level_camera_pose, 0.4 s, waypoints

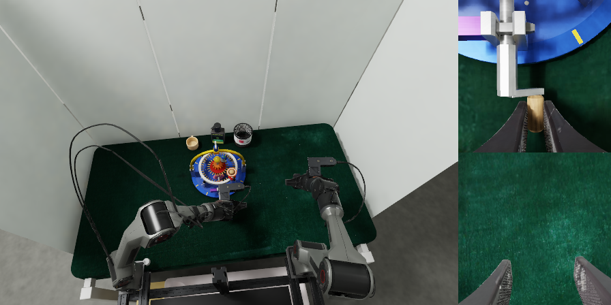R 269 869 425, -1 82 57, 100 0 1, 51. L -29 1017 376, -4 90 43, 100 0 9, 12. Camera 1051, -1 85 53, 100 1 0
R567717356499582557600500501051 L493754344496590543600500509012

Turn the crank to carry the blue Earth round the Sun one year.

R567717356499582557600500501052 L488757344495590543599501510006
